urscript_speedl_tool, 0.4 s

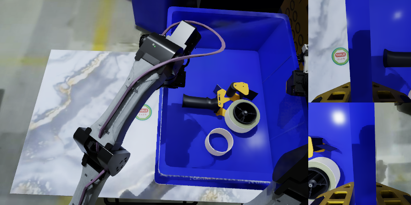R 425 627 376, 3 94 35, 100 0 -9, 16. L 39 616 401, 4 93 37, 100 0 -9, 15. Camera 871, 1 88 47, 100 -1 0

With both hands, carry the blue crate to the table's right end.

speedl(in_tool([0.000, -0.001, 0.000, 0.01, -0.01, 0.01]), a=5) # right
rq_move(255) # right
speedl(in_tool([0.001, 0.000, -0.001, -0.01, 0.01, 0.00]), a=5) # left
rq_move(255) # left
